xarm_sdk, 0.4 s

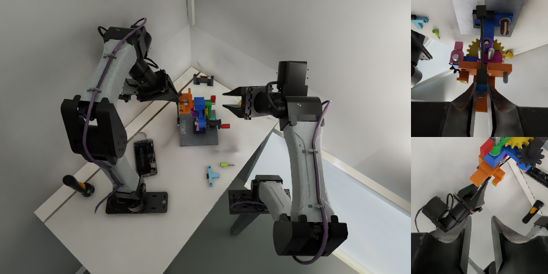R 218 -87 280, 57 55 -61, -74 2 -68, 26. L 285 75 204, -4 -35 -93, 100 3 -5, 13. Camera -192 -8 837, 47 -2 -88, -2 -100 1
right.set_servo_cartesian([218.2, -86.6, 280.4, -131.9, 24.7, -66.7])
right.set_gripper_position(259)
left.set_servo_cartesian([284.5, 75.0, 203.7, -176.7, 20.5, 93.1])
left.set_gripper_position(127)

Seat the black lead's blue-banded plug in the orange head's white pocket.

left.set_servo_cartesian([287.4, 75.3, 206.4, -178.5, 20.8, 92.6])
left.set_gripper_position(0)
